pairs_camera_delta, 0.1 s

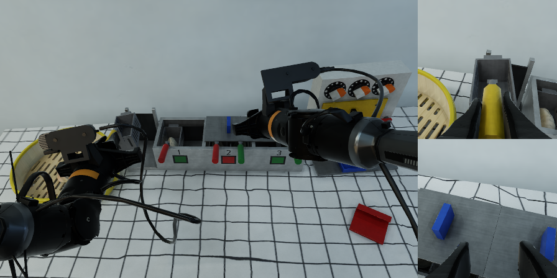R 105 -43 625, -14 -16 98, 98 -19 11, 33. L -188 3 580, -2 -50 86, 98 -19 -9, 13. Camera 564, -5 -71 -70

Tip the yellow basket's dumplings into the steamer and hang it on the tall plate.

R: position x=+0 y=+0 z=+0 rotation rx=+0.1 ry=+0.1 rz=-0.1 grip=-1 | L: position x=+17 y=-9 z=+15 rotation rx=+0.4 ry=-0.7 rz=+10.9 grip=-13
